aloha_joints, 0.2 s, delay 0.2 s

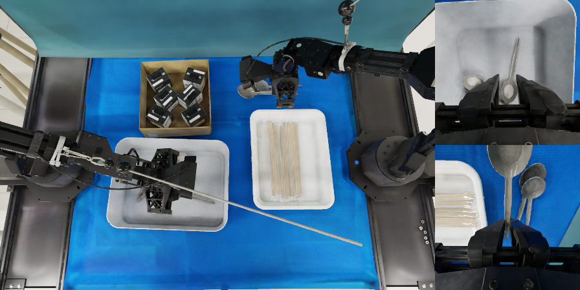R joints -35 12 20 -3 61 -33, 211 -173 72, 2 -6 -100, 100 1 2, 5. L joints -11 -4 40 3 29 -8, -67 105 100, -6 -42 -90, -100 8 3, 28. Camera -157 6 832, 26 1 -96, 0 -100 -1
[-0.194, -0.076, 0.707, 0.044, 0.501, -0.148, 0.39, -0.604, 0.212, 0.358, -0.050, 1.058, -0.583, 0.07]

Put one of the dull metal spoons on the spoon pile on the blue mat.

[-0.196, 0.001, 0.713, -0.056, 0.507, 0.128, 0.40, -0.610, 0.321, 0.421, -0.064, 0.908, -0.569, 0.00]
